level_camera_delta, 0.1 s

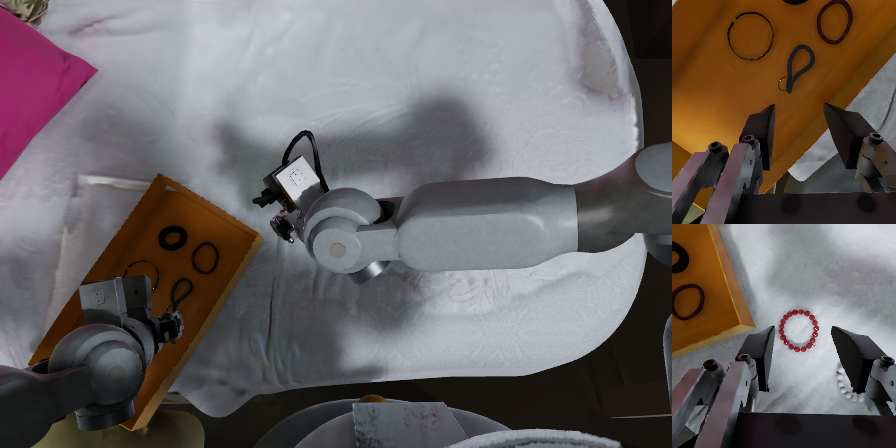R -70 966 337, -27 88 39, 79 -4 62, 47. L -262 974 164, -2 94 35, 98 -4 17, 42. Camera 1099, 0 95 31, 100 0 0

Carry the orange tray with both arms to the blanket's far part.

R452503491509477501503 L464508460499473497508
